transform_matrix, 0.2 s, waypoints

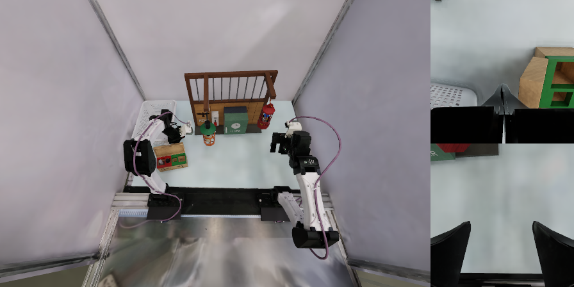R 237 -305 239, 82 0 -57, 0 -100 0, 81. L 329 260 101, 10 -39 -92, -97 -22 -1, 0. Camera -180 7 961, 50 2 -86, 1 -100 -2
right matrix: 0.569 -0.003 0.822 0.237 -0.003 -1.000 -0.002 -0.305 0.822 -0.001 -0.569 0.239; gripper: 0.081
left matrix: 0.200 -0.974 0.103 0.329 -0.895 -0.224 -0.387 0.260 0.400 -0.014 -0.916 0.101; gripper: 0.000

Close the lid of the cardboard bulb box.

right matrix: 0.563 0.000 0.826 0.237 -0.002 -1.000 0.002 -0.306 0.826 -0.003 -0.563 0.239
left matrix: 0.199 -0.975 0.096 0.294 -0.891 -0.221 -0.397 0.250 0.408 -0.006 -0.913 0.131
